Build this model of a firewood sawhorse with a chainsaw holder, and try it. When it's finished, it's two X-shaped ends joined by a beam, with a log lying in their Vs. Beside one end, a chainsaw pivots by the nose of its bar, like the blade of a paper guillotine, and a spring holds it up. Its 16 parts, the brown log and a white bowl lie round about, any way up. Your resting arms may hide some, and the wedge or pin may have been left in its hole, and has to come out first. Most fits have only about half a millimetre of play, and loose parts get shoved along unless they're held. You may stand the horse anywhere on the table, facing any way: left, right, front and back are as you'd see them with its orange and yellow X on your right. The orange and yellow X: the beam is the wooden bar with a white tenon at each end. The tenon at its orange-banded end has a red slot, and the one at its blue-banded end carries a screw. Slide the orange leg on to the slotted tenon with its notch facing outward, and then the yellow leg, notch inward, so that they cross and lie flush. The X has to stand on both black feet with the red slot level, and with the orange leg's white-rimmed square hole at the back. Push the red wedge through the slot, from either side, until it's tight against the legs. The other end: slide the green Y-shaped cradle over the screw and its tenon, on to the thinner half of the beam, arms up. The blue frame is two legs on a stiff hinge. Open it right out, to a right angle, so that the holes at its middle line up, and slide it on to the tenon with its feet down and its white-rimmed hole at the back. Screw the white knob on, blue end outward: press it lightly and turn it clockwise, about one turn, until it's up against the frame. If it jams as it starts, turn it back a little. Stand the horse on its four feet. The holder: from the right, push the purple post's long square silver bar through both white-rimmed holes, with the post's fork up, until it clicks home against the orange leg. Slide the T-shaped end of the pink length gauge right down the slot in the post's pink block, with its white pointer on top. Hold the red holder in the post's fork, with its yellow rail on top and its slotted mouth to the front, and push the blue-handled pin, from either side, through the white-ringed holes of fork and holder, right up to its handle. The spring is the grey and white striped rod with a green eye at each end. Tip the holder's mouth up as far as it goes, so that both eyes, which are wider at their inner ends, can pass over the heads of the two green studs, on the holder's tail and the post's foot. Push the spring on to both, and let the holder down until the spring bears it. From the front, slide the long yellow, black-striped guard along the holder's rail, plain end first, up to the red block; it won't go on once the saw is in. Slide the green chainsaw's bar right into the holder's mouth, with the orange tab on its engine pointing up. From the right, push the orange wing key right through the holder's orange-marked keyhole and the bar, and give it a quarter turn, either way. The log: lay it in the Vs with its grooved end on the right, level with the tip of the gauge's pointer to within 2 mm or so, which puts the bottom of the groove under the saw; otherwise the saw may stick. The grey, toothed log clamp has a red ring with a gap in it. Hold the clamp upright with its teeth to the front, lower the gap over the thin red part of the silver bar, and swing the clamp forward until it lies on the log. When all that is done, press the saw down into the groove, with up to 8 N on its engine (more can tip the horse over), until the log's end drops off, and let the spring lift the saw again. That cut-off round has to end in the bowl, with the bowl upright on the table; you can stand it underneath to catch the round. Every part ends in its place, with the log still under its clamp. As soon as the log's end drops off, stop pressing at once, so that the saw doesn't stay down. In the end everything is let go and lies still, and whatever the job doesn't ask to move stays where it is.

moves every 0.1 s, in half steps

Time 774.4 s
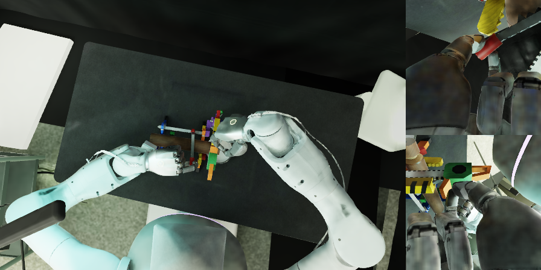C587 R518746255488585449558464427000e596695203 L495779244569572511570430515013e380733207

R492504494493498502500e489486507 Le501488508
R494504495494498501500e488484506 Le500486510
R493502497494500501500
R494502495494500501500
R494504495494498501500
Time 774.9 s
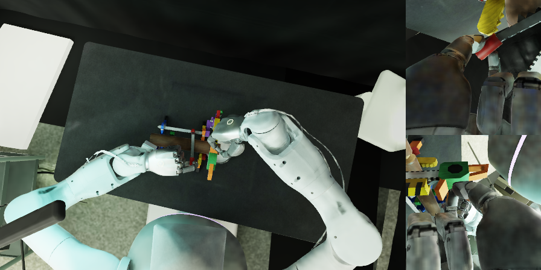C587 R517747253488583445559461429000e594694204 L495779244569572511570430515013e380732208

R493504497494498501500
R497502497
R497502497497500500500
R495502496494500501500e491488505 Le501488508
R494504495494498501500e488486506 Le501486508
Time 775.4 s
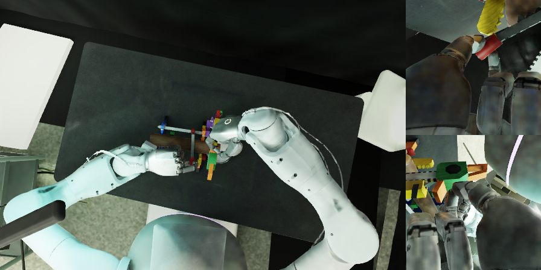C587 R515748252488580441560458431000e592693206 L495779244569572511570430516013e380730209

R493502497496498499500
R495502496494500501500
R495504496494500501500
R495504496
R497500497
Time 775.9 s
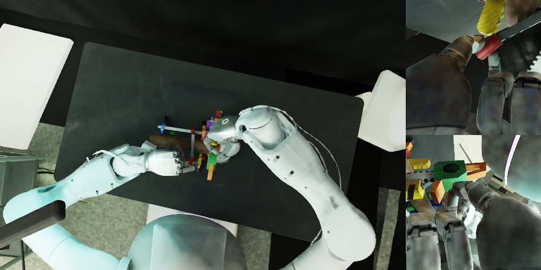C587 R514749252488578438560456433000e590693207 L495779244569572511570430515013e381730209

hold
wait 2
L497500500497502500491
L494498501496504499491
L493496502496506499491
L496498502497506500491
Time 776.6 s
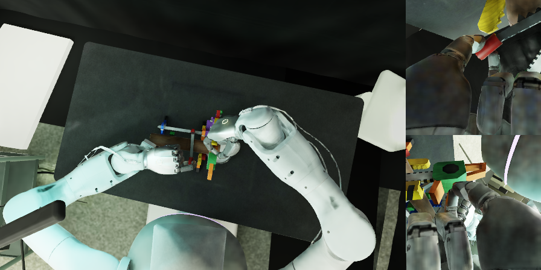C587 R514749252488578438560456433000e590693207 L494778245570572506570430515013e381729210

L494500501500504500491
L493500499498506499491
L492500501498508499491e504488511
L493500502501506498491e504486514
L494500501501506498491
